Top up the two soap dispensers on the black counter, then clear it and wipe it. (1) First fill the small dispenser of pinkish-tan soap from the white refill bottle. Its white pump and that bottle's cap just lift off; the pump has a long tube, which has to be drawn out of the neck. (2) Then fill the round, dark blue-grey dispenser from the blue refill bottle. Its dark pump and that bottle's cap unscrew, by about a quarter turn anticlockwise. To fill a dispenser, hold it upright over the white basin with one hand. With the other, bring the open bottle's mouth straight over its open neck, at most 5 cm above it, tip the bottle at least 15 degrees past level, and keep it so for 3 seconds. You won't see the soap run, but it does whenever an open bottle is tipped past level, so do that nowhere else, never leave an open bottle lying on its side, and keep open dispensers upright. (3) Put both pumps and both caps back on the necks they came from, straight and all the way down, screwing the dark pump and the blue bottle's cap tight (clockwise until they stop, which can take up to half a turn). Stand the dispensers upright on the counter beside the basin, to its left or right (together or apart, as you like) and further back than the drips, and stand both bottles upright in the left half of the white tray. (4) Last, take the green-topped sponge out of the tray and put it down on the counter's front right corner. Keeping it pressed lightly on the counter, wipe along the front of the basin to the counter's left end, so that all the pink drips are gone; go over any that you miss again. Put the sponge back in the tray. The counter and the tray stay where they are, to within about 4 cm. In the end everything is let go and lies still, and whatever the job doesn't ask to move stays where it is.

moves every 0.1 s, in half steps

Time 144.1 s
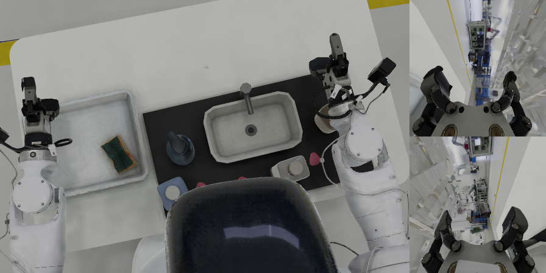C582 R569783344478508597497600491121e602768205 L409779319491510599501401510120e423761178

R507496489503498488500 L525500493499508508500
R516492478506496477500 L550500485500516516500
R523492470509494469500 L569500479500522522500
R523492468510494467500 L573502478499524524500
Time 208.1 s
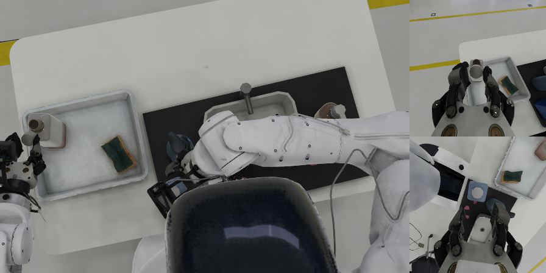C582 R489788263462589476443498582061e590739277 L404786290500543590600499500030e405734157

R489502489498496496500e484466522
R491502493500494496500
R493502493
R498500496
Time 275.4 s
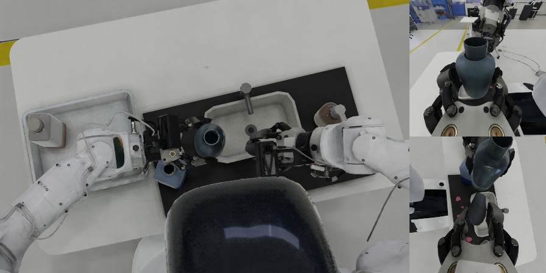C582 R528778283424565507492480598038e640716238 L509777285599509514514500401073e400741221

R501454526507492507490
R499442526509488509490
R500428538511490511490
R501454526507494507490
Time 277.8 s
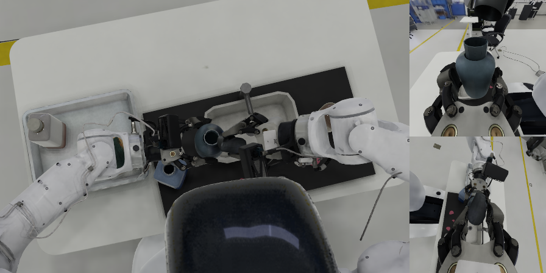C582 R512753281414552499477464590038e635722246 L509777285599509514514500401073e399740222

hold
R489508505497500490490
R479514510492500477490
R469510511490498477490
R468508513492498479490
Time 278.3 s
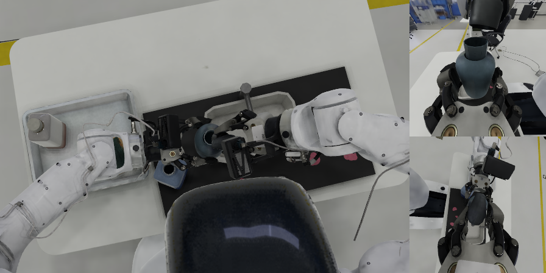C582 R508756283423564496473473592038e630726254 L509777285599509514514500401073e399740222

R479510510495500487490
R485510506499500494490
R494512503
R496506502
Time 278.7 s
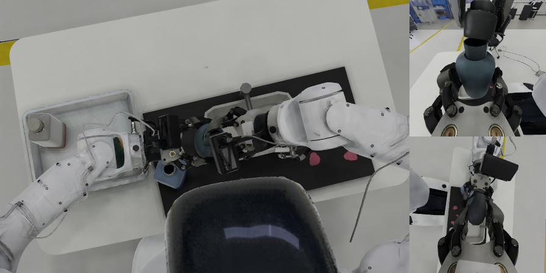C582 R506758284426567495472475593038e625728260 L509777285599509514514500401073e399740222

R494502503
R489502505
R489502505498500500490
R491502505496500498490
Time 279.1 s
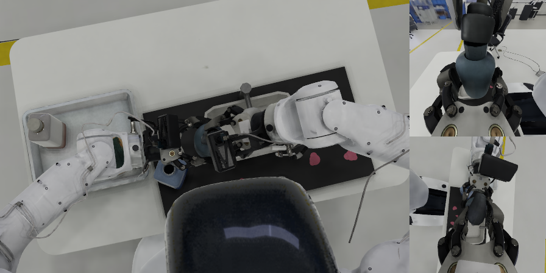C582 R505758285427568495472477593038e623729261 L509777286599509514514500401073e399740222

R492500503495500493490
R492498503495500489490
R492496503495500487490
R492496503495500489490
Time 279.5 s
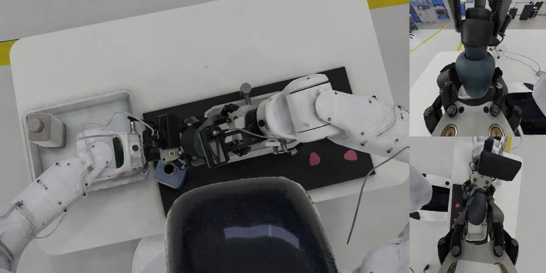C582 R504759285433574492470483594038e619728265 L509777286599509514514500401073e399740222

R492498503495500489490
R494498503495500489490
R494498503495500489490
R494498503493500489490
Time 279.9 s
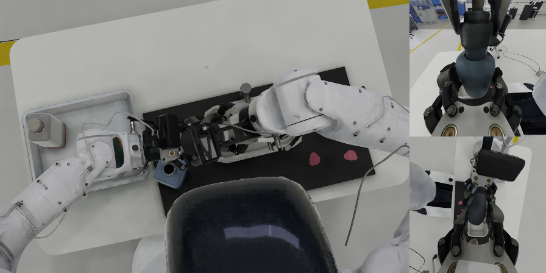C582 R504759285439578489469489594038e616727269 L509777286599509514514500401073e399740222

R494498503493500489490
R494498503495500489490
R496502502495500489490
R496504502495500491490e488474519
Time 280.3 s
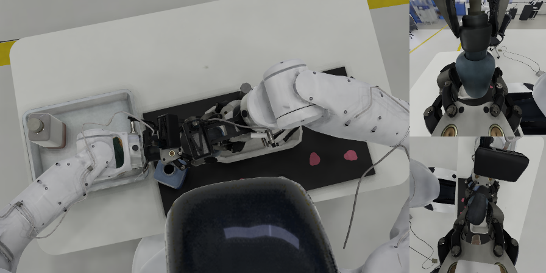C582 R504760285446583485468497595038e611725273 L509777286599509514514500401073e399740222

R500504500e499472510
R502502500
R502508500
R500512500
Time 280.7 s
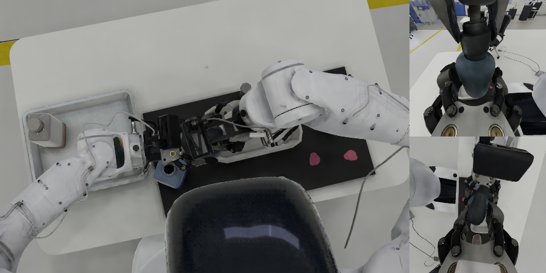C582 R504761285447583484468498595038e611722274 L509777285599509514514500401073e399740222

R500512500
R500512500e504490500
R500514500e504488502
R500510502
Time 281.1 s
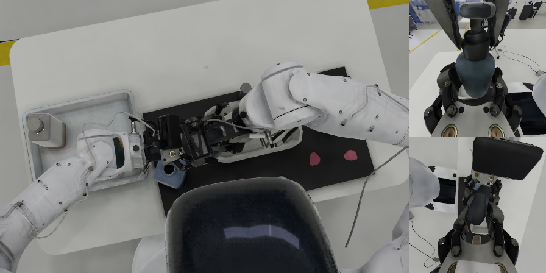C582 R504763285447583484468498595038e612721274 L509777285599509514514500401073e399740222

R500506502502504500490 L500500502500494500490
R500504502500510500490 L500498502500488500490
R498502500500520500490 L500498500500480498490
R498502500500526500490 L500498502500474498490
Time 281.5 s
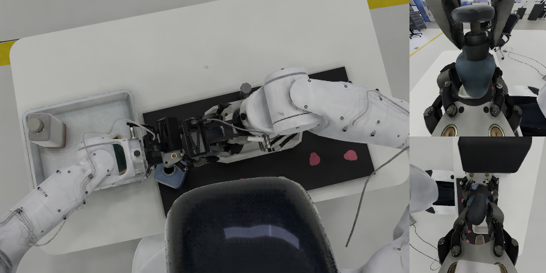C582 R504764285446584491479498598038e613721273 L509778286597509524524501403073e398740218

R498500498500526500490 L500498498498472500490
R498500498500526500490 L498496498498472500490
R498500498500524502490 L498496498500474498490
R500502498500524502490 L500498498500474498490
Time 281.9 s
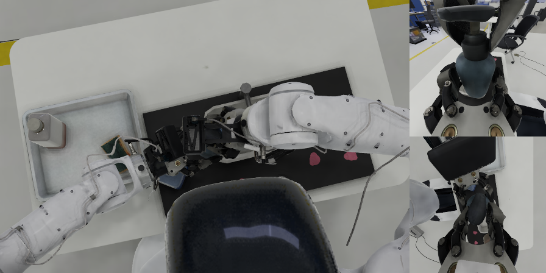C582 R504764286445583501498498600038e615722272 L509778287590509543543501410073e396741212

R500502500500526500490 L500498500500472500490
R500502500500526500490 L498498498500472500490
R500502498500526500490 L498498498500474500490
R500502498500526500490 L500500498498474500490
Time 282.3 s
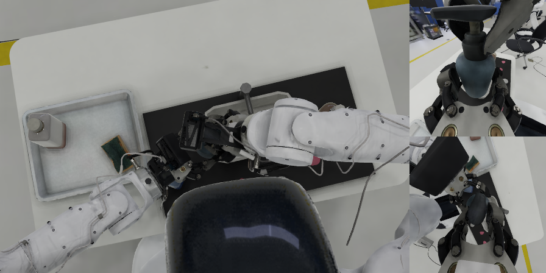C582 R504764286446583512519498598038e615723272 L508777288579509560560501420072e397743207

R500502500500526500490 L500500498498472498490
R500502498498526500490 L500500498500472498490
R500504498498526498490e491494509 L500500496500474500490
R500504498500526498490e489490513 L500500498498474500490
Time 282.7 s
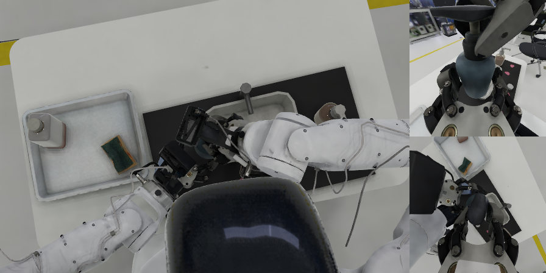C582 R504764286450583522538498592038e613723273 L508778288566509575575501434072e400747203

R500500500500520500490 L500498498500478498490
R500502498500514500490 L502498498500484498490
R498500500500508500490 L502498498500492500490
hold
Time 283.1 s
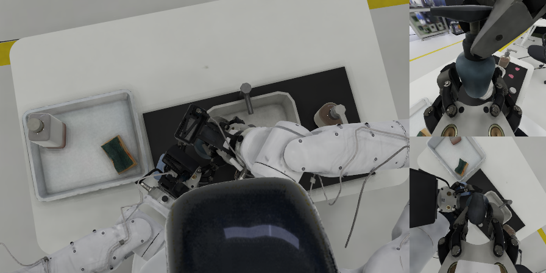C582 R504764286452584527546498589038e612722274 L507778288559509580581501441072e402749202

hold
hold
hold
hold
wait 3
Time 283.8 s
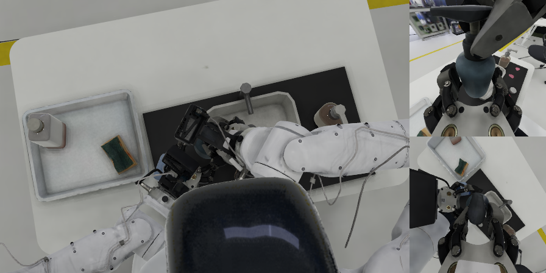C582 R504764286452584527546498589038e612722274 L507778288559509581581501441072e402749201

L502498498500500498524
L502498498500500498524
L502498500500500500520
L494510501498498502505
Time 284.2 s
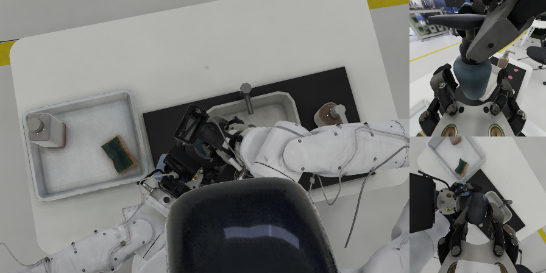C582 R504764286452584527546498589038e612722274 L508776288559507580580500441094e403750201

L494508501
L494506501
L496504502
L480498478
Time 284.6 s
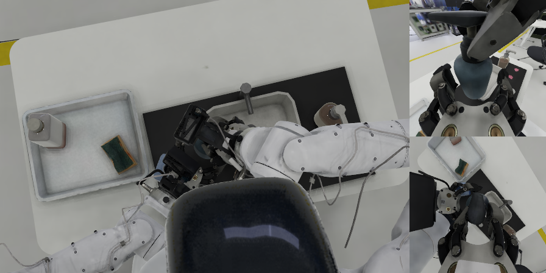C582 R504764286452584527546498589038e611722274 L507777287559508581581500441095e402749201

L463492454
L472494459
R476512514 L474492459
R453524529 L469486452
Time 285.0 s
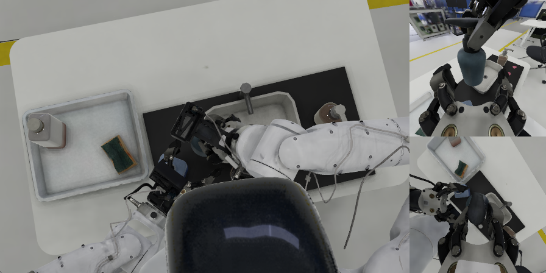C582 R501765288452583527546498589038e609723275 L501775279558508581581500441095e397743196

R464522520 L478494465
R467526523 L481516474500498500500
R460534532e466506515 L475532471500494500500
R460534532498498500490e464506514 L473544469498492502500
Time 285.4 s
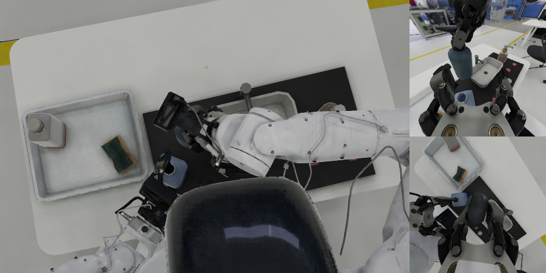C582 R493771294451583527546498589038e602725278 L496778273556507582583500444095e394740191

R478538534 L473546467498492500506
R492544539 L468552464500490500506
R498552540 L466560462498490500500
R491552529 L467564468498490500506
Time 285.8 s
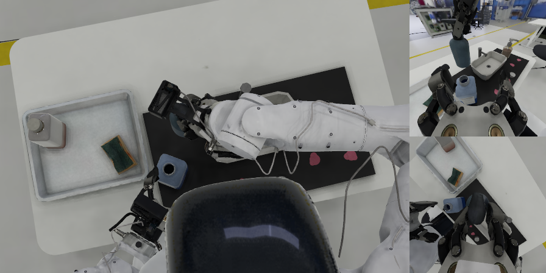C582 R490779301451583526545499589038e599728279 L489788267550507586586500449101e395740187

R486556519496500500490 L469564473498490500505
R483558510 L470564475498490500500
R476558503 L470564479500488500500
R468558495 L470566481500488500500
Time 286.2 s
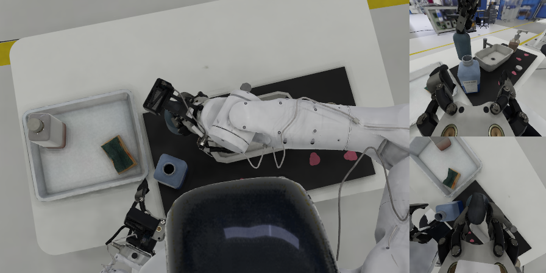C582 R486790304451583525545500589038e595732278 L483800262544507590590500456105e399744183

R469554489 L472562483500490500500
R481536492 L481540490500494500500
R488532495 L487530493500494500500
R492534497 L487528493
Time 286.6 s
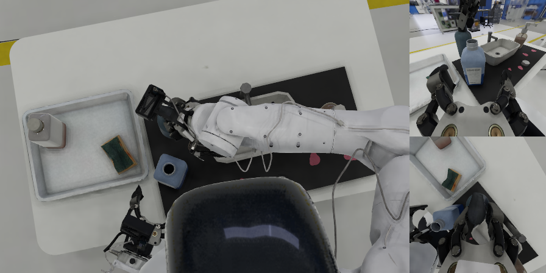C582 R482798303451583525545500589038e590736278 L479809259540506592592500460105e402747181

R495536493 L489528493498496500500
R494528495 L488522497
R494520497 L492514497500496500500
R498518498 L496508500e509506489
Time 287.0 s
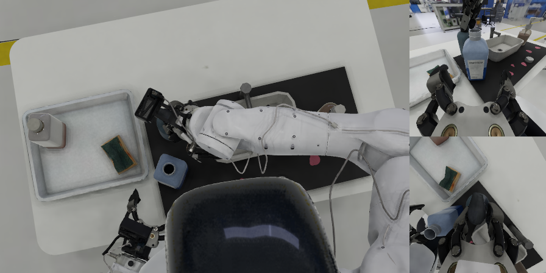C582 R481803303451584525545500589038e588738277 L477813258537507592593500462105e404748180

R500516498
R500516498
R498514498
R500512496
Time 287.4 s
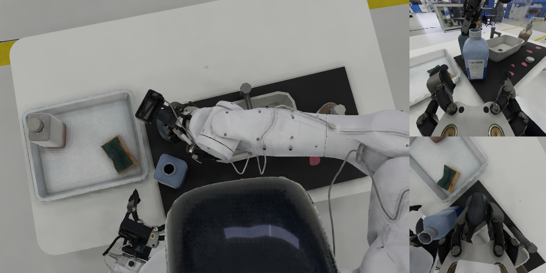C582 R481806302451584525545500589038e588739277 L477813258537507593593500463105e405749179

R500510496
R500506498500498500530
R500502500500500500530
R500502500498500500525
